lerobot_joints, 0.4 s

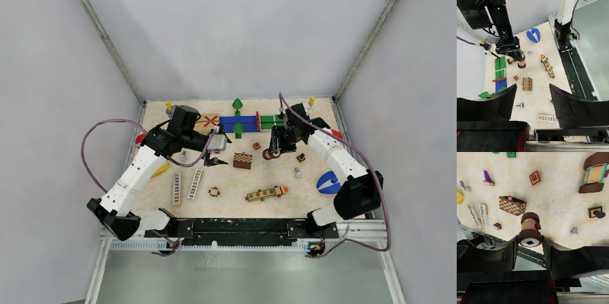R joints 18 85 76 -55 -13 19, 295 -156 177, 31 36 -88, 9 -93 -35, 51. L joints -34 74 86 -56 51 53, 204 42 330, -4 -90 -43, -95 17 -25, 75. Camera -156 12 972, 49 4 -87, 1 -100 -4
{"right_j1.pos": 18.1, "right_j2.pos": 84.8, "right_j3.pos": 75.6, "right_j4.pos": -55.4, "right_j5.pos": -13.3, "right_j6.pos": 18.8, "right_grip.pos": 57, "left_j1.pos": -33.8, "left_j2.pos": 73.8, "left_j3.pos": 85.8, "left_j4.pos": -55.9, "left_j5.pos": 50.6, "left_j6.pos": 53.0, "left_grip.pos": 83}

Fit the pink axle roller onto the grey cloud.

{"right_j1.pos": 19.8, "right_j2.pos": 72.3, "right_j3.pos": 66.3, "right_j4.pos": -41.5, "right_j5.pos": -26.4, "right_j6.pos": 11.8, "right_grip.pos": 11, "left_j1.pos": -33.7, "left_j2.pos": 73.8, "left_j3.pos": 84.6, "left_j4.pos": -54.9, "left_j5.pos": 49.2, "left_j6.pos": 52.1, "left_grip.pos": 84}
